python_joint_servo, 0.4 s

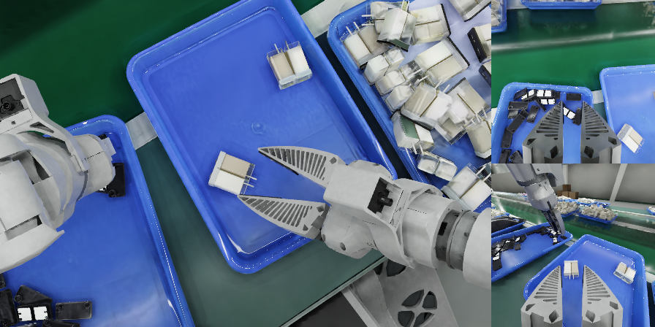R joints -100 4 -15 -135 -39 -60 46, 510 -20 68, 69 44 -58, 55 -83 3, 53. L joints 7 34 83 -66 -126 58 45, 653 150 60, 29 -9 -95, -16 -99 5, 44. Camera 416 63 767, 17 -11 -98, -54 -84 0
right.servo_j([-1.742, 0.062, -0.265, -2.354, -0.677, -1.039, 0.800])
right.gripper.move(0.053)
left.servo_j([0.117, 0.598, 1.456, -1.155, -2.198, 1.011, 0.790])
left.gripper.move(0.044)

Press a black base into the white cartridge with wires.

right.servo_j([-1.728, 0.067, -0.251, -2.319, -0.665, -1.016, 0.808])
left.servo_j([0.065, 0.519, 1.534, -1.042, -2.157, 1.053, 0.703])
left.gripper.move(0.045)
